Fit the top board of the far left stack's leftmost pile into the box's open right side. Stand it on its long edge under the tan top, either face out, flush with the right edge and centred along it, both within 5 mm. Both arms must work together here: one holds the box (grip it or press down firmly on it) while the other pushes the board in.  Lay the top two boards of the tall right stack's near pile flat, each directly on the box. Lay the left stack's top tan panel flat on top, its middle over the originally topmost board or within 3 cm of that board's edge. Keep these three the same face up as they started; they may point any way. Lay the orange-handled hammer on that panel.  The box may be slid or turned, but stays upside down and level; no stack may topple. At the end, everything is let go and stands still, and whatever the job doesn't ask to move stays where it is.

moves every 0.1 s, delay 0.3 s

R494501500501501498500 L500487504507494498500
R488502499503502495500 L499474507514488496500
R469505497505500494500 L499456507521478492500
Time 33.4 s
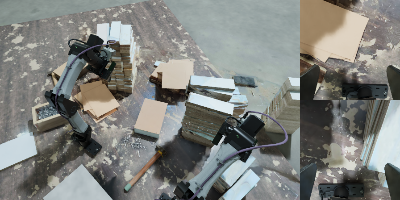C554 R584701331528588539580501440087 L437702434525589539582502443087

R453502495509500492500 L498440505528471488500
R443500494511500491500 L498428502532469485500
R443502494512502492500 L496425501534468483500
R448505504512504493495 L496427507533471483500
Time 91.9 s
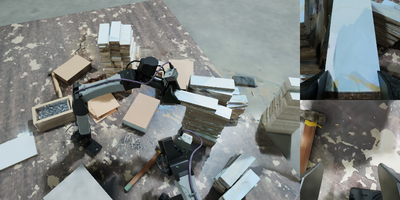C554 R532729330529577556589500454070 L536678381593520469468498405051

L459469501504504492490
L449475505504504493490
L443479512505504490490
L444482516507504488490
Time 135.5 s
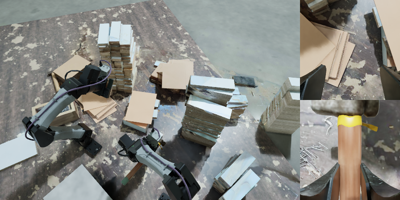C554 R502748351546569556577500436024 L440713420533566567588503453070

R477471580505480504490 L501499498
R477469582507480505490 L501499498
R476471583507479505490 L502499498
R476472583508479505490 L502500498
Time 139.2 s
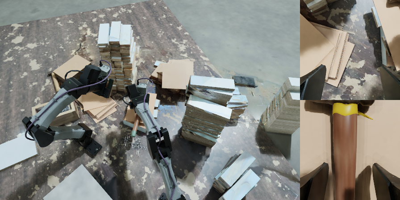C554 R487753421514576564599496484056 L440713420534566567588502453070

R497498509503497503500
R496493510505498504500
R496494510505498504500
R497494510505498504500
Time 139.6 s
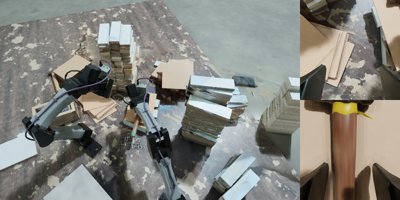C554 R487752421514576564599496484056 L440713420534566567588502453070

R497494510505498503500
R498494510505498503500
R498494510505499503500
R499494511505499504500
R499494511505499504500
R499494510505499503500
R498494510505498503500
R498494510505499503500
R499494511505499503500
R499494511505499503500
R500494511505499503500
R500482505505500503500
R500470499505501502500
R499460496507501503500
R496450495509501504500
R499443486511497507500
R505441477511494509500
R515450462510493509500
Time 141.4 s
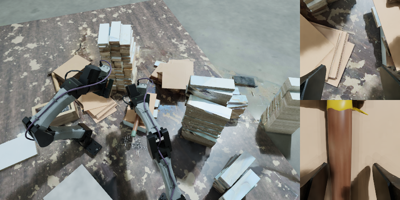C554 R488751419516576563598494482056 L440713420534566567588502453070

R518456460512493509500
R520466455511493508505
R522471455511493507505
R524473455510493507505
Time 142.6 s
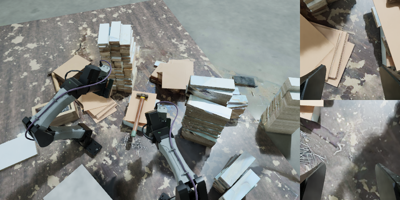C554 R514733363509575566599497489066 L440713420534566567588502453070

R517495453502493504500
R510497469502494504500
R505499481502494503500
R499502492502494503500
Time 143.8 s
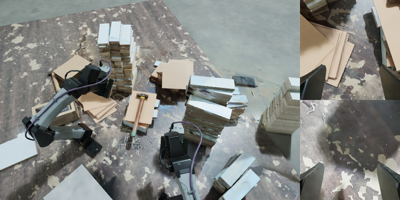C554 R528729340508575565599498490068 L440713420534566567588502453070

R495492507506498503500
R495492507506498503500
R495492507506498503500
R495492507506498503500
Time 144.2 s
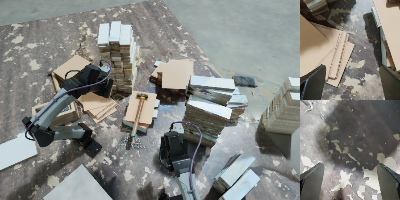C554 R528729339509575565599497490068 L440713420534566567588502453070

R495492507506498503500
R495492507506498503500
R495492507505498503500
R495494506504498503500
R496497505503499502500
R497497504
R497498503
R497498503
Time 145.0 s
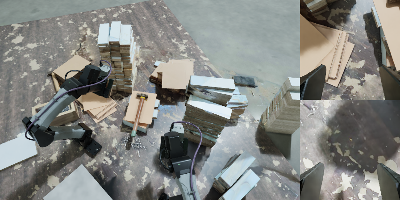C554 R528728340508573568599498490068 L440713420534566567588502453070

R497499502
R497499502
R497499502
R497499502
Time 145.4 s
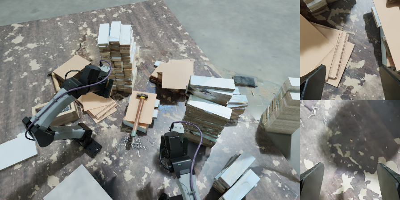C554 R527727340508573568599498490068 L440713420534566567588502453070

R497499503
R497499503
R497499503
R497499502
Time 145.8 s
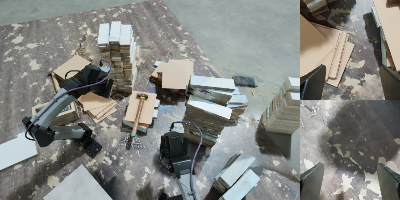C554 R527727340508573568599499490068 L440713420534566567588502453070

R497499502
R497500502
R498500502
R498500502
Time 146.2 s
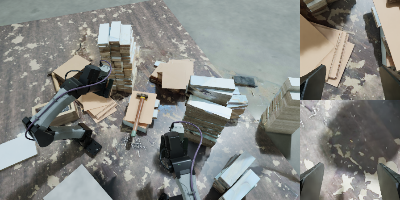C554 R527727341508573568599499490068 L440713420534566567588502453070

R498500501
R498500501
R498500501
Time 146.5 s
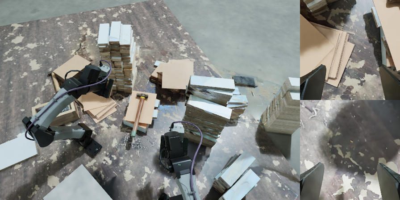C554 R527727341508572569599499490068 L440713420534566567588502453070

R498500501
R498500501
R498500501
done
